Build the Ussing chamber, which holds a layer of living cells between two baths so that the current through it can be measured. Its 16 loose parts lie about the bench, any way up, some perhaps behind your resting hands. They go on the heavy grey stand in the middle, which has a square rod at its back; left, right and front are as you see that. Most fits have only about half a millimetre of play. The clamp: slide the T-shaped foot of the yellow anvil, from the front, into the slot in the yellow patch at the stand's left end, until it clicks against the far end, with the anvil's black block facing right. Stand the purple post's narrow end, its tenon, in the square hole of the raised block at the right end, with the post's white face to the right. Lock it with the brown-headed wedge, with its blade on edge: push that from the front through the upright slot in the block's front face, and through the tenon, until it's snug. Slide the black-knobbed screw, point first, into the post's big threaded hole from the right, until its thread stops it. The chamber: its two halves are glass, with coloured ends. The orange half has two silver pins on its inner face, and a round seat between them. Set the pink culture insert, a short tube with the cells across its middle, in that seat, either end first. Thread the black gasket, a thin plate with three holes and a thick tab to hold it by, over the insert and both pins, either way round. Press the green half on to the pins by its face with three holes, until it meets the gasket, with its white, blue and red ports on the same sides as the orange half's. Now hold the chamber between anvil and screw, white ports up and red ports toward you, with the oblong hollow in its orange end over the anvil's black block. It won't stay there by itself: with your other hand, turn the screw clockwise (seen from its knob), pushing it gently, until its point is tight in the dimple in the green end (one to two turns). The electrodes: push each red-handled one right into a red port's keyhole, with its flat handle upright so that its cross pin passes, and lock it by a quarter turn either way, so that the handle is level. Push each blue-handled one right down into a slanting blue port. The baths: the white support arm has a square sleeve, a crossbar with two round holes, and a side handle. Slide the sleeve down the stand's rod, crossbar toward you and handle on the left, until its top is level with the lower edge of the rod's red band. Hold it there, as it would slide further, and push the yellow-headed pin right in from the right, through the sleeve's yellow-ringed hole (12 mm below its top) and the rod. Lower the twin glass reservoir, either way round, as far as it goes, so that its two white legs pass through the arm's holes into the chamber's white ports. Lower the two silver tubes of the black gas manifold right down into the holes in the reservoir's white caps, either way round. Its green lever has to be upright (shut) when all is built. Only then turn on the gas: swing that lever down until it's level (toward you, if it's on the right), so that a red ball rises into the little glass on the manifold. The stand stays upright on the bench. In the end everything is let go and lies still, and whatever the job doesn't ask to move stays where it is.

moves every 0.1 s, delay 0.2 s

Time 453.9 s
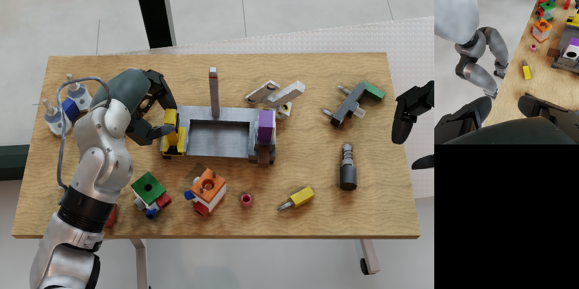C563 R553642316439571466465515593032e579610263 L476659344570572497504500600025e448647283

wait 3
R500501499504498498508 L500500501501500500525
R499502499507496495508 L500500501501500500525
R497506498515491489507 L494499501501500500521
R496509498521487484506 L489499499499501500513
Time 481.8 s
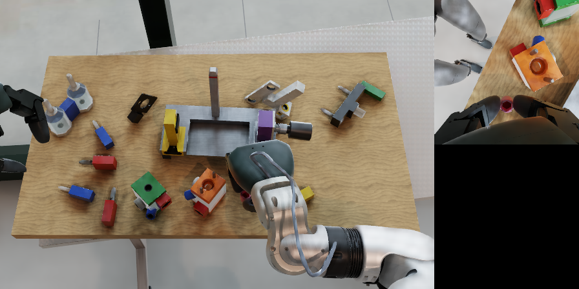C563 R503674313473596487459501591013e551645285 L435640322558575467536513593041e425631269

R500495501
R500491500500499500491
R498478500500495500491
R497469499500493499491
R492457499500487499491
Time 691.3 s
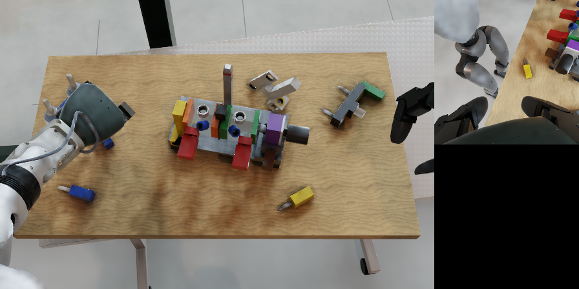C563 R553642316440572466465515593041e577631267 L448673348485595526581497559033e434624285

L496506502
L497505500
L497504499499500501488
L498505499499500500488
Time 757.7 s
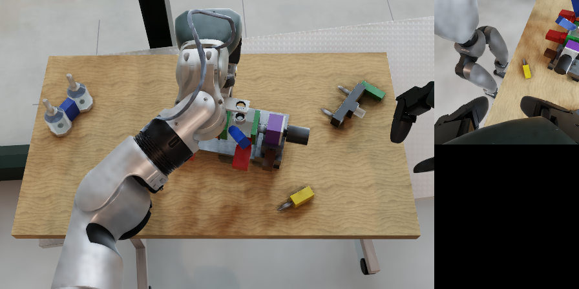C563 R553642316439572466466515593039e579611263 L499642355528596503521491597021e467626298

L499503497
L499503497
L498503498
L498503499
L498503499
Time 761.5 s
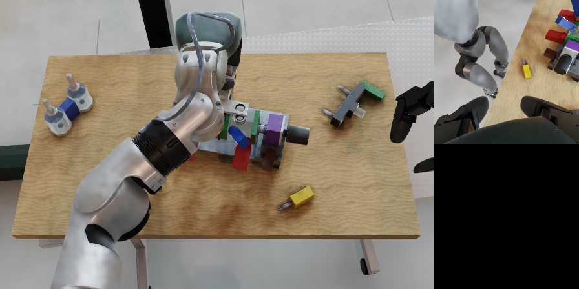C563 R553642316439572466466515593039e579611263 L499644355528596502523491597021e466626298

L499500500
hold
L499501501
L500501501
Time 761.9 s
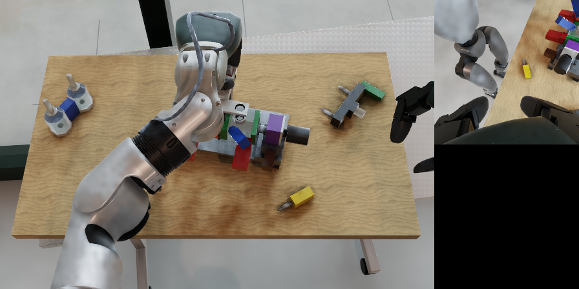C563 R553642316439572466466515593039e579611263 L499644355527596502524492597021e466626298

L500503500
L500504499
L500503499
L499502499
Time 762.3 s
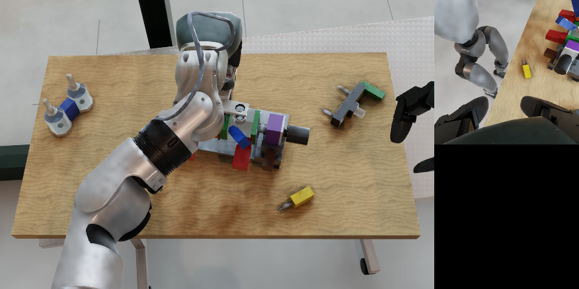C563 R553642316439572466466515593039e579611263 L499644355527596501523492597021e466626297

hold
hold
hold
hold
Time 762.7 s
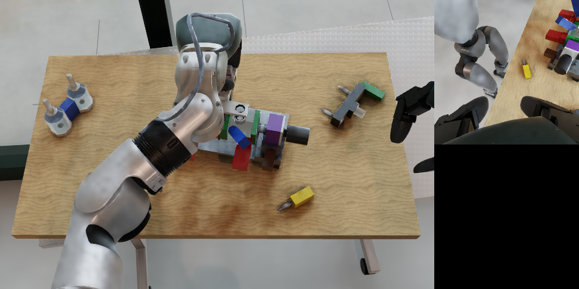C563 R553642316439572466466515593039e579611264 L499645355528596502523492597021e466627297

hold
R499497504500499500487
R497494508501499501487
R493498513502498501491
R489504515503498501495
R482520511504496502500
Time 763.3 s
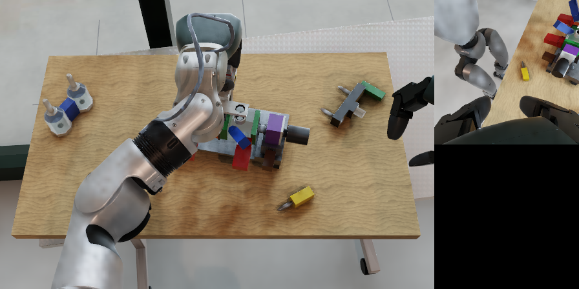C563 R551641319438570465463513592032e578613266 L499645355528596502523492597021e466627297

R478533507505496502500
R472548500505495502500
R467555496505494502500
R469553494505494502500
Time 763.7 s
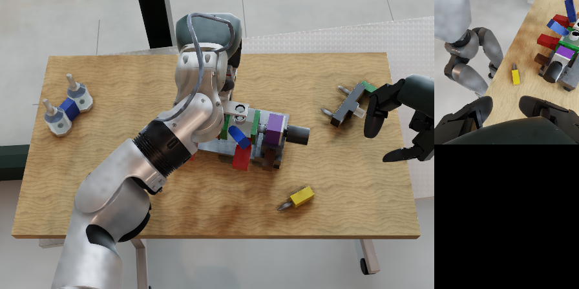C563 R542655321436569465459508591031e577619270 L499645355528596502523492597021e466627297

R472548494505495501500
R478537495504496501500
R481531495503497500500
R487519498503497500500
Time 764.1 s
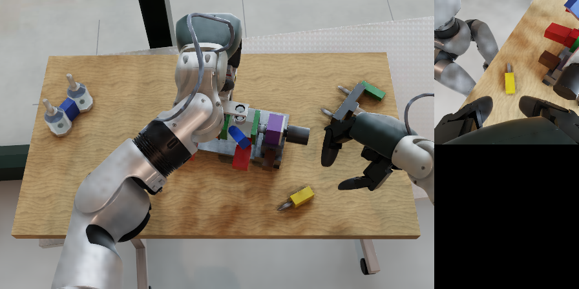C563 R533670318436568464455504589031e576627272 L499645355528596501523492597021e466627297

R490511499503498499500
R495504500
R496502499
R496501499
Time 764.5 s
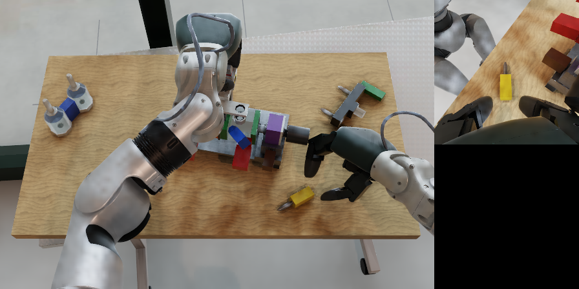C563 R530675318436569466454502589031e574631273 L499645355528596501523492597021e466627297

R496500499
R497500498
R497500498
R497499499
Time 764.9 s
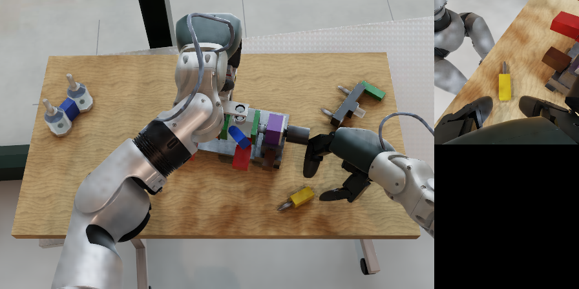C563 R530676318436569466454502589031e574631273 L499645355528596501523492597021e466627297

R497499499
R497499499
R497499499
R498499499
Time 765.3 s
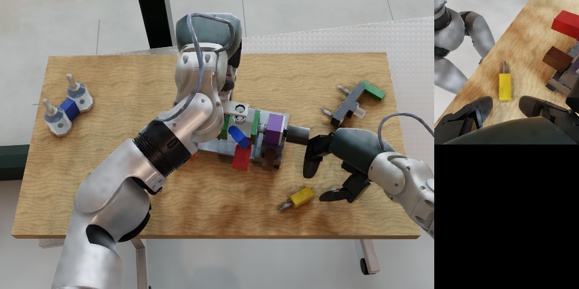C563 R530676318437570466454502589031e574631273 L499645355528596501523492597021e466627297

R498499500
R498499500
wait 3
R497501498
R495504496
R492506495
R490507494
R491506494 L502498500
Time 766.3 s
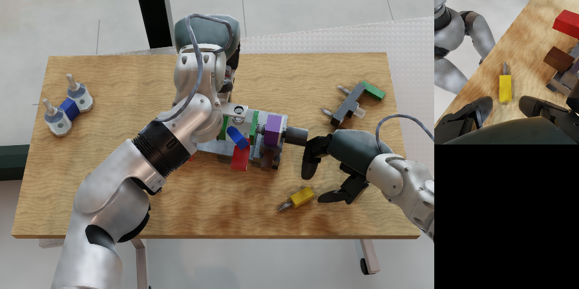C563 R529677318437570466454501589031e574631273 L499645355528596500522493597021e466627297

R493504495 L502498500
R495503498 L502498500
R497503499500501501495 L502498500
R498503499500501501495 L502498500
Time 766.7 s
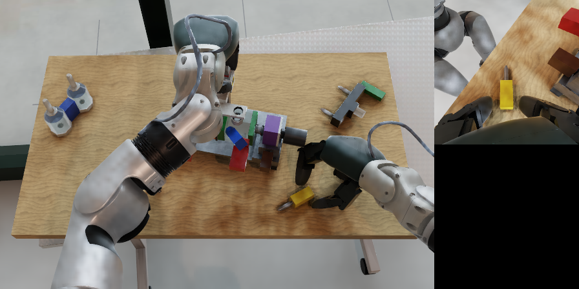C563 R527678316437570465453502588031e574632273 L498646355528596500522494597021e466627297

R498502499500500501472 L502498500
R499501500500500500474 L502498500
R500501500499501500485 L502499500
R506503502499503498490
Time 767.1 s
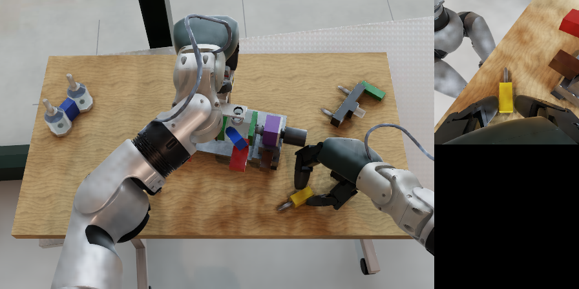C563 R525678315436568464451500587014e573633273 L498646355528596500522494597021e466627297

R507503502499503498490
R507503502499503498490
R506501502499503498490
R505498501
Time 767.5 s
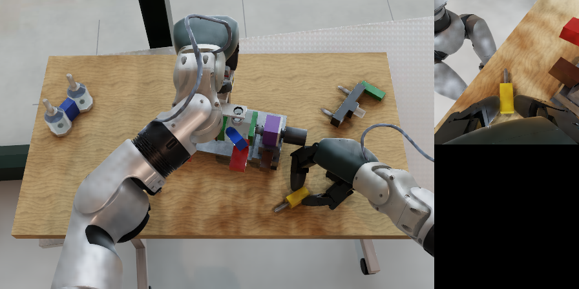C563 R525678315436568464451501587014e573633273 L498646355528596500522494597021e466627297

R503495501
R501492500
R499492500
R499495500
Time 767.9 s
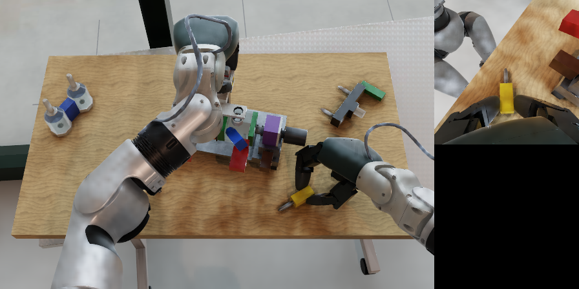C563 R527678316438570465453502588014e574632273 L498646355528596500522494597021e466627297

R498497500
R499497500
R499497500
R498497500
R499497501
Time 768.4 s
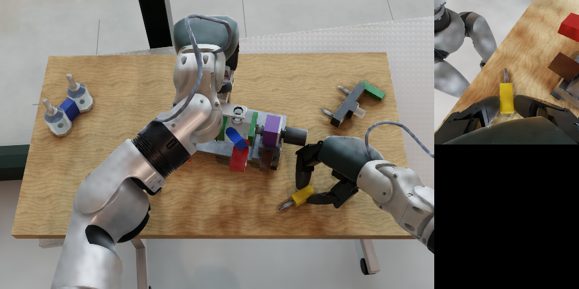C563 R527677316438570465453502588014e574632273 L498646355528596500522494597021e466627297

R499498501
hold
hold
hold
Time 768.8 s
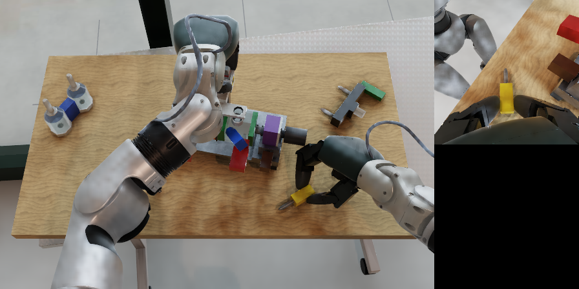C563 R526677316437569465453503588014e574631273 L498645355528596500522494597021e466627297

L500499500
L500498500
L500498500
L500497500
L501497499
L501497499
L501498499
L501498499
hold
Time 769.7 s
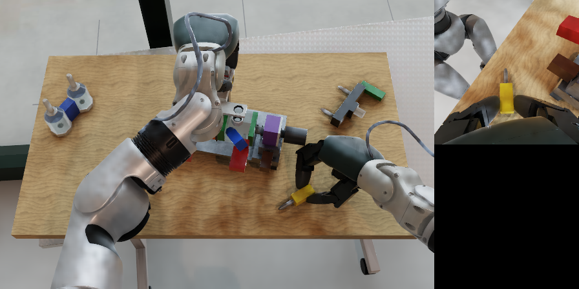C563 R526677316437569465453503588014e574631273 L498644355528596500521494597021e466626297

hold
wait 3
R504497499500501500490
R508495498500502500490
R517488497499508501490
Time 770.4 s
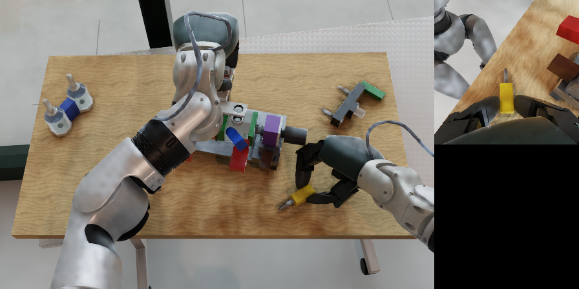C563 R527676316437569465454502589014e575630271 L498644355528596500522494597021e466626298

R525484496498513501490
R526478501496519501490
R522474505494523502490
R513471515493527502490
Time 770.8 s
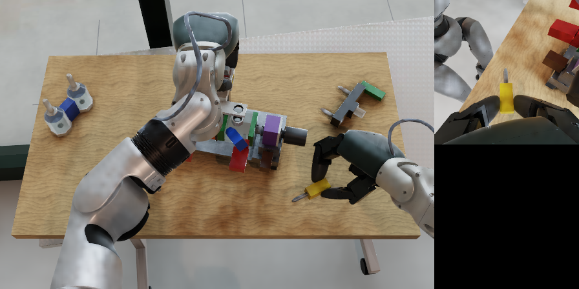C563 R533669317432568475465500594014e577626269 L498644355528596500522494597021e466626298

R507470522493530502490
R495472530492529502490
R487475534491527501490
R478482537491523500490
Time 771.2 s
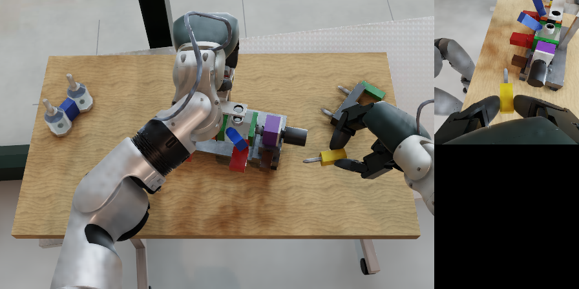C563 R531653328423564498499502600014e574621275 L498644355528596500522494597021e466626298

R476488538492521499490
R476496533493516498490
R478500529494512497490
R482505522495508497490
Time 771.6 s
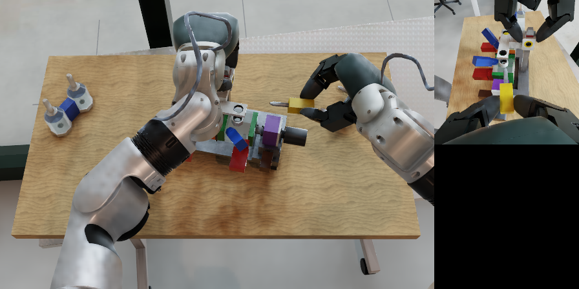C563 R518645342422562509517507598014e562621288 L498644355528596500522494597021e466626298

R486508518496506496490
R495510512498505495490
R498511507499504495490
R503510503500503495490
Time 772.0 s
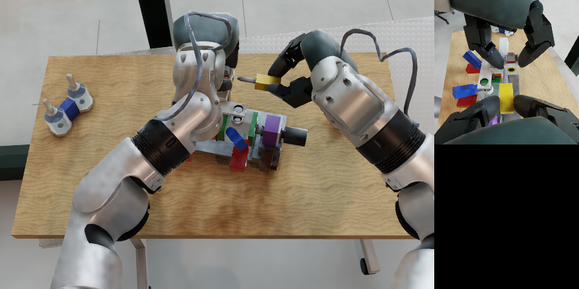C563 R510646348422561510521511597014e553621294 L498644355528596500522494597021e466626298

R505508502500502496490
R505506501500501497490
R505505501500501497490
R505505501500501496490
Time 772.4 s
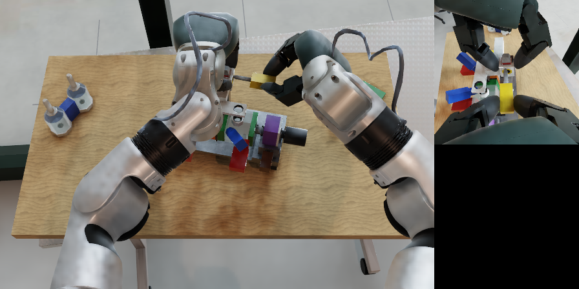C563 R510647348422562511523511597014e551621295 L498644355528596500522494597021e466626298

R505505501500501496490
R504505500499500497490
R503504499
R502503499
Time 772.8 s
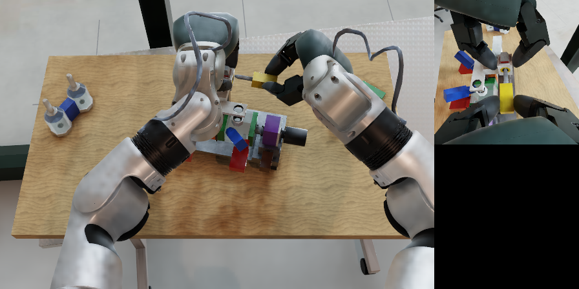C563 R510647348424563512523510597014e551621295 L498644355528596500522494597021e466626298

hold
hold
hold
hold
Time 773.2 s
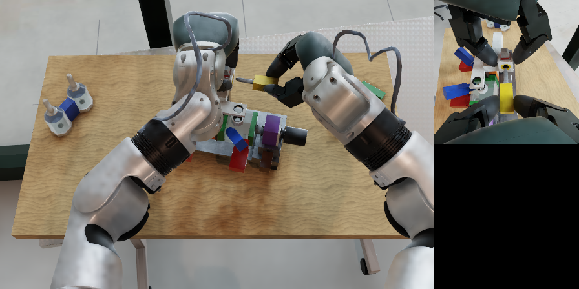C563 R511648348424564511523511597014e551621295 L498644355528596500522494597021e466626298

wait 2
R499500500
R498501500
R497501501
R496501501
R495500501
R495499501
R495499501
R496499502
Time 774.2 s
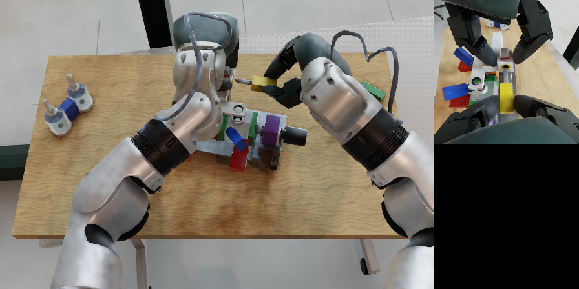C563 R510649348424564511523511597014e550621295 L498644355528596500522494597021e466626298

R495498502
R495498502
R495499501
R496499501
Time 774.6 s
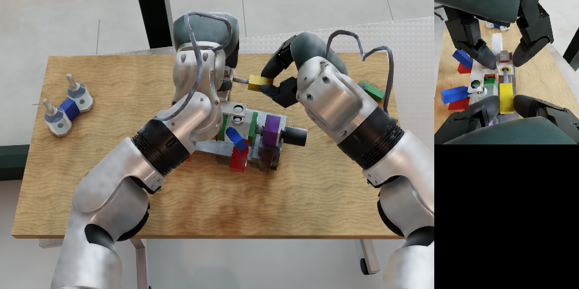C563 R509649349424564511523511597014e549621296 L498644355528596500522494597021e466626298

R495499501
R494499501
R496499501
R498499500
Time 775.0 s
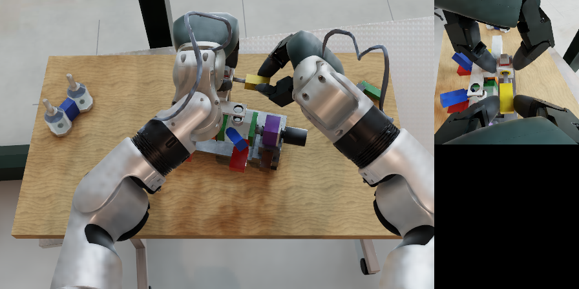C563 R507649349424564511523511597014e548621296 L498644355528596500522494597021e466626298

hold
R498499500
R498499500
R498499500
hold
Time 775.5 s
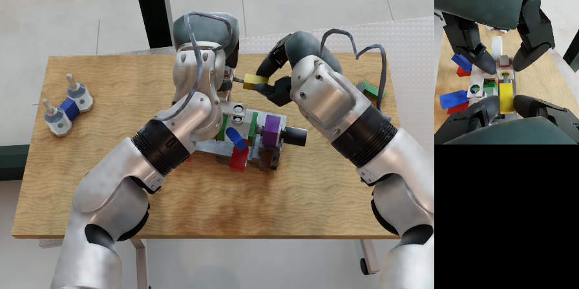C563 R507649349424565511523511597014e548621296 L498644355528596500522494597021e466626298

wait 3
R497500500
R496500501
R495500501
R494500501
R494499502
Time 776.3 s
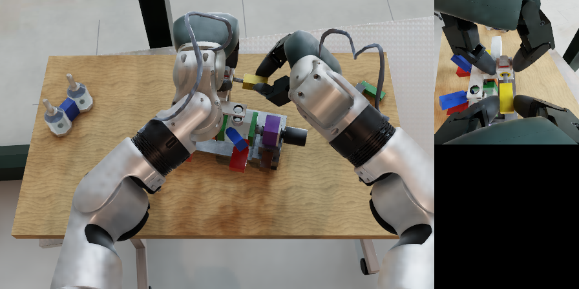C563 R507649349425565511524511596014e547621296 L498644355527596500522494597021e466626298

R494499502
R493499501
R493499501
R493499501
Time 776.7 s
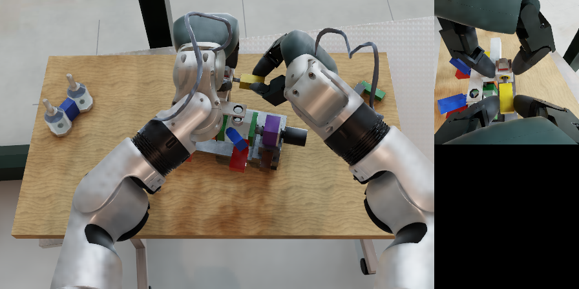C563 R506649350425565511524511596014e546621297 L498644355527596500522494597021e466626297

R493499502
R494498502
R494499502
R495499501
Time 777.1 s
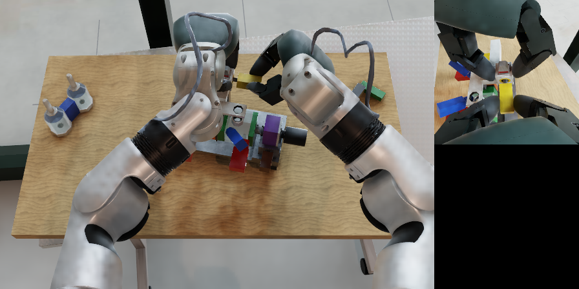C563 R505649350425565511525512596014e545621297 L498644355527596500522494597021e466626297

R496499501
R496499501
R495499501
R496499501
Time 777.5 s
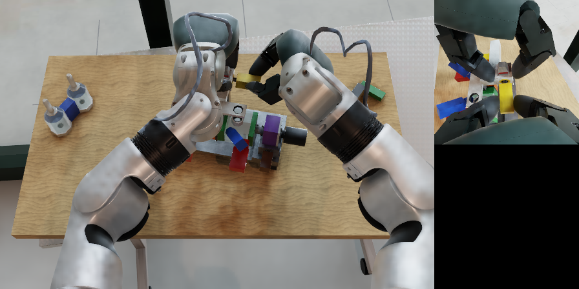C563 R505649350425565511525512596014e544621297 L498644355527596500522493597021e466626297

R496498501
R495498501
R496499501
R496499501
R495498501
R496498501
R496499501
R495498501
R495499500
R494499500
R494499501
R494499501
R494498501
R494498501
R494498500
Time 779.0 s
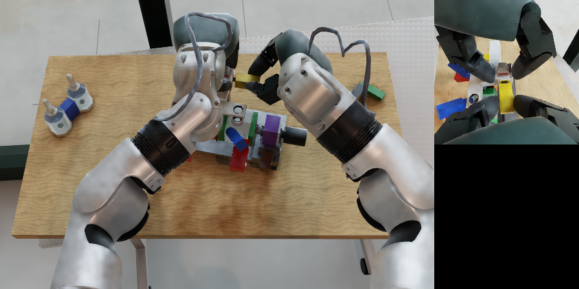C563 R504649350425565512525512596014e544621297 L498644355527596500522493597021e466626297

R493498500
R493498500
R492498500
R492499500
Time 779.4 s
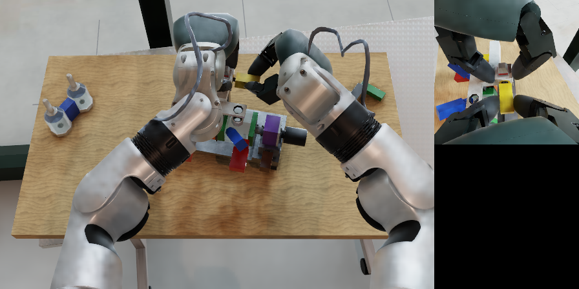C563 R504649350426566512526512596014e544621297 L498644355527596500522493597021e466626297

R493499500502498501490
R493499500502498502490
R493498500502498502490
R493498501502498502490
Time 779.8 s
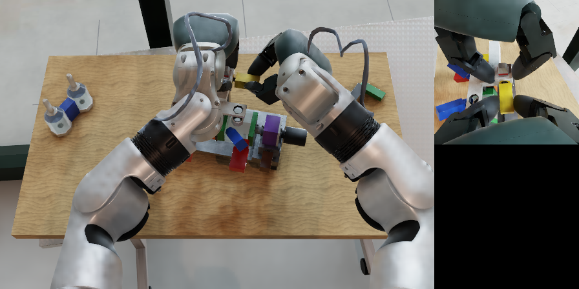C563 R504649350426566512526512596014e544621297 L498644355528596500522494597021e466626297

R493499500502498502490
R493499500502498501490
R493498500502497501490
R493499500501497501490
